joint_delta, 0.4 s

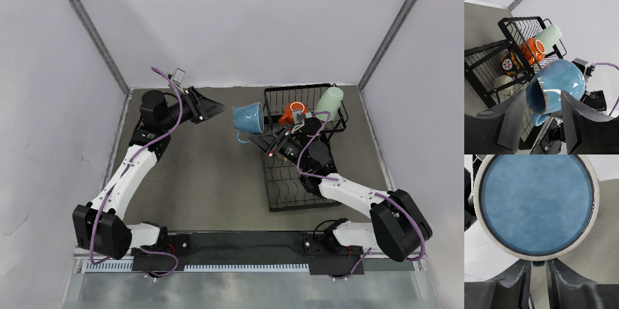R joints 32 72 30 57 -22 51, 280 -27 285, 57 79 23, 65 -26 -71, 14. L joints -16 74 65 5 38 -49, 342 78 358, 58 -81 -5, -48 -39 78, 40. Camera -154 20 962, 48 3 -88, 0 -100 -3

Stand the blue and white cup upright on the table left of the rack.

R490512512585498526486 L486486475552503480501
